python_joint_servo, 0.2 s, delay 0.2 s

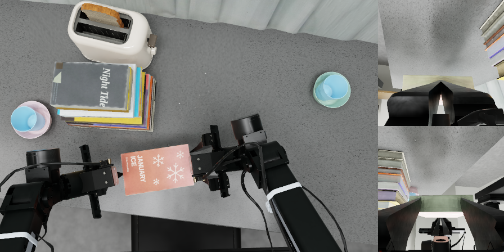R joints 16 103 65 -42 -45 -78, 290 -42 189, -11 71 -69, -99 -14 2, 60. L joints 5 86 47 -43 46 80, 265 155 194, 14 -70 -70, 98 21 -1, 0. Camera 310 -9 961, 10 -2 -99, -1 -100 2
right.servo_j([0.285, 1.791, 1.127, -0.736, -0.783, -1.364])
right.gripper.move(0.060)
left.servo_j([0.092, 1.493, 0.816, -0.745, 0.800, 1.399])
left.gripper.move(0.000)

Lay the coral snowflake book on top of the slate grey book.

right.servo_j([0.391, 1.820, 1.519, -0.882, -0.971, -1.121])
left.servo_j([0.248, 1.570, 1.287, -1.252, 0.993, 1.520])
